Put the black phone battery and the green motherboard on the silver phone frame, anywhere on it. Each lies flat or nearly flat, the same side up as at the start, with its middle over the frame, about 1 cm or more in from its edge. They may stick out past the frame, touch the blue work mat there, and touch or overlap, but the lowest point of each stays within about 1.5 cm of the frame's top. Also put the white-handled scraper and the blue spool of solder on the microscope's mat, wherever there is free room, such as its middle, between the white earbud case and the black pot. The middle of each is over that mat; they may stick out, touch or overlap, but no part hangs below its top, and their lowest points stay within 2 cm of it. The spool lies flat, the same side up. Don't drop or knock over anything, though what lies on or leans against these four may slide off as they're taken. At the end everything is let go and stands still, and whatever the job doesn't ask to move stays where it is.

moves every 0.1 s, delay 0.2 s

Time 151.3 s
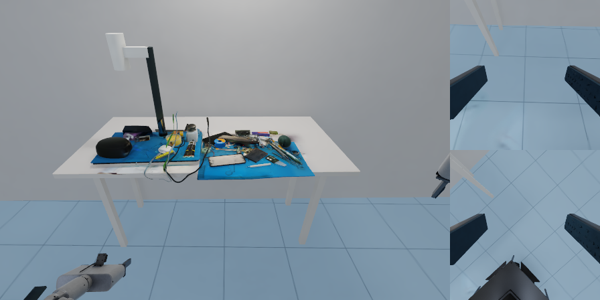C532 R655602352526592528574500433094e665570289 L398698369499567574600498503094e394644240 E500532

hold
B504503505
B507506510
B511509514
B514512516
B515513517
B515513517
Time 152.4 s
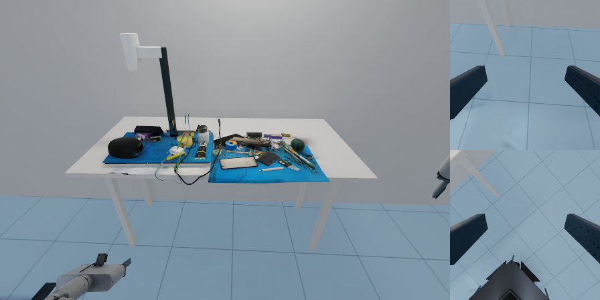C531 R653599352526593528574500432094e663567288 L395695368499567574600498503094e392641240 E500532

B515512517
B514513517
B514513517
B514513517
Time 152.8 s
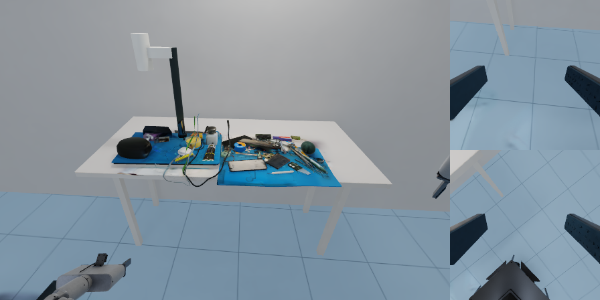C532 R651603352526593528574500433094e662571289 L394698368499567574600498503094e391645239 E500532

B515512517
B515512517
B515512517
B515512517
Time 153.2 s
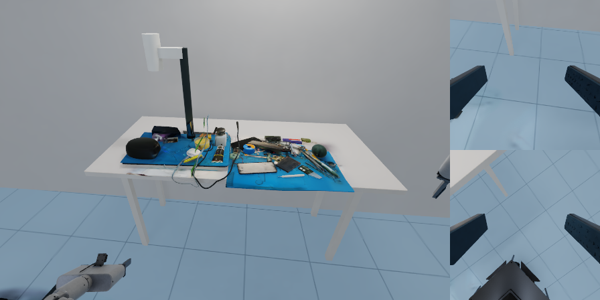C532 R654605356525593528575500433094e665573293 L396701369498567574600498504094e395647240 E500532

B515512517
B515512517
B515512517
B515513517
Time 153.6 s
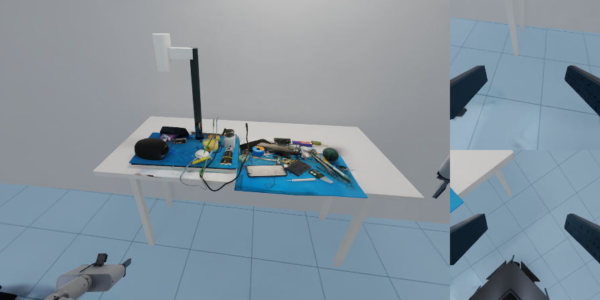C530 R651601357526593528574500433094e662569294 L394697373499567574600498503094e391644244 E500532

B515513517
B515513517
B515512517
B515512517
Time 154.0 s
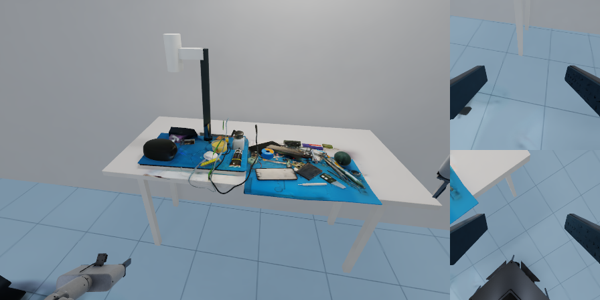C532 R653600353526593528574500433094e664568290 L395696368499567574600498503094e393643240 E500532

B515512517
B515512518
B515512517
B515512517
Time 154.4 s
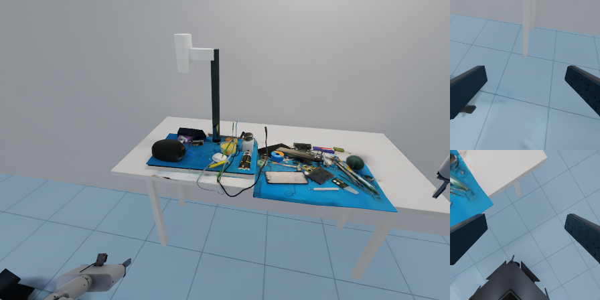C532 R653606348526593528574500432094e663574284 L395701365499567574600498502094e392648236 E500532

B515512517
B515512517
B515513518
B515513518
